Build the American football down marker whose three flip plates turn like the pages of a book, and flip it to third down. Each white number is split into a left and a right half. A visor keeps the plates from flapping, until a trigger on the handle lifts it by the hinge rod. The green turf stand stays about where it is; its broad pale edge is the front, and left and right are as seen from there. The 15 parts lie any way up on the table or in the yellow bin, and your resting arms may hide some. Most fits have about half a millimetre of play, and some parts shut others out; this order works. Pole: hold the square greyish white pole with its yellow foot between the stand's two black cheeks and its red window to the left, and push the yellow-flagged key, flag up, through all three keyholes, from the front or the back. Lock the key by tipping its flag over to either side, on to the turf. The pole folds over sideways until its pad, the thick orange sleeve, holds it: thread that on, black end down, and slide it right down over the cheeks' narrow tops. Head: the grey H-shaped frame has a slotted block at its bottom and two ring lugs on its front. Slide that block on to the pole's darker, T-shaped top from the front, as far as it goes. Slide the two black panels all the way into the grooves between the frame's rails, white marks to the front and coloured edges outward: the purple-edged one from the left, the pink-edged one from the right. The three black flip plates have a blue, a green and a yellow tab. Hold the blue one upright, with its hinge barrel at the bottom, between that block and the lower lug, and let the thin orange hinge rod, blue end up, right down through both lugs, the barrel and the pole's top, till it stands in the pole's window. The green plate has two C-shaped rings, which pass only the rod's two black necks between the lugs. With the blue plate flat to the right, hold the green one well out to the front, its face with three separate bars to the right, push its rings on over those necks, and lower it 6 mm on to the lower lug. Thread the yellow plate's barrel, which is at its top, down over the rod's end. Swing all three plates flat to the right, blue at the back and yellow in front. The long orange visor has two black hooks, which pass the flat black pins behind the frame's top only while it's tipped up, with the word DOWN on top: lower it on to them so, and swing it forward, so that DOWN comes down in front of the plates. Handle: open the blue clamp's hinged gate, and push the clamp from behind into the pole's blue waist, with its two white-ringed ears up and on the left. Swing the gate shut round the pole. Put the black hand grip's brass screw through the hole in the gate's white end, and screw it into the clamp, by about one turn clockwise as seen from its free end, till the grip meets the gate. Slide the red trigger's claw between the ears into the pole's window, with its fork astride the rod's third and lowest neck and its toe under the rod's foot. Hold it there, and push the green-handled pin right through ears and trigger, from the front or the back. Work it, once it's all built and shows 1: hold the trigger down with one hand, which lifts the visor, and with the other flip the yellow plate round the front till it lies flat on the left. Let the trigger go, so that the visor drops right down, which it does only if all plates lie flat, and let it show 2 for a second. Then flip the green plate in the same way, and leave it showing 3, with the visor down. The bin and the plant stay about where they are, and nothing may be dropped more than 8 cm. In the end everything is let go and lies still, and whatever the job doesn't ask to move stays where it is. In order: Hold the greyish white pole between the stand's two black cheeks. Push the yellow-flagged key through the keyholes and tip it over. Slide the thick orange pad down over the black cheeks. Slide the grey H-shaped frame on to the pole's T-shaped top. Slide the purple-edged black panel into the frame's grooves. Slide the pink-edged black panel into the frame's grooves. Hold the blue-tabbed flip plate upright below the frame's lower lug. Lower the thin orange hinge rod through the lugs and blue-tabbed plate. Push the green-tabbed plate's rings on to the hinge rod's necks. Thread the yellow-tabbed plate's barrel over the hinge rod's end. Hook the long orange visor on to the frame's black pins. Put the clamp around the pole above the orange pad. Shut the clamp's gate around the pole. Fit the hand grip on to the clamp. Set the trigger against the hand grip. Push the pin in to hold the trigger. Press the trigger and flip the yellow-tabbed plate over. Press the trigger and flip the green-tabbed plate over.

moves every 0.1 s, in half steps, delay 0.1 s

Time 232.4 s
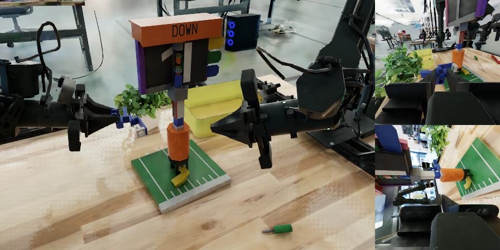C533 R512573354407530522530595496000 L465579380596516525523509403018

L579452512490470495490
L583464511486466494490
L566480499488472495490
L544494493489478499490
L527500484494490500490
